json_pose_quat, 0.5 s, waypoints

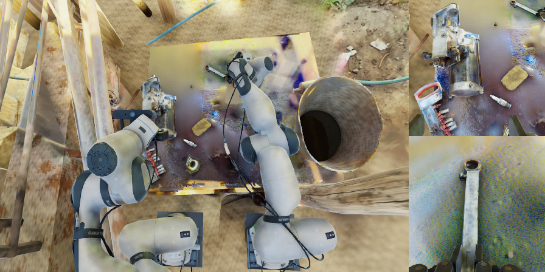R 868 -35 19, 35 54 -77, 83 -56 -2, 19. L 353 269 419, 51 0 -86, -1 -100 -1, 89. Camera 75 25 1150, 34 6 -94, 2 -100 -6
{"right": {"position": [0.868, -0.035, 0.019], "rotation": [0.166, -0.832, -0.439, -0.298], "gripper": 0.019}, "left": {"position": [0.353, 0.269, 0.419], "rotation": [0.003, -0.964, 0.004, -0.265], "gripper": 0.089}}

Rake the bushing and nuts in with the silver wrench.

{"right": {"position": [0.790, -0.027, 0.019], "rotation": [0.233, -0.685, -0.646, -0.244], "gripper": 0.000}}
